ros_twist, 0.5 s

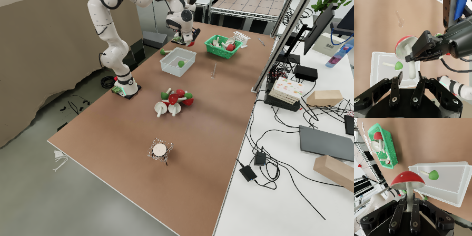R 290 -3 299, -31 63 -72, -23 -78 -58, 18. L 240 4 319, 18 -37 -91, 0 -93 38, 52. Camera 851 -1144 874, -31 51 -80, 87 48 -2

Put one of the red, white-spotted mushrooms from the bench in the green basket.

right_twist: {linear: {x: 0.001, y: -0.001, z: 0.001}, angular: {x: 0.00, y: 0.00, z: 0.00}}
right_gripper: {position: 0.000}
left_twist: {linear: {x: 0.000, y: -0.001, z: -0.003}, angular: {x: 0.01, y: 0.00, z: 0.00}}
left_gripper: {position: 0.000}
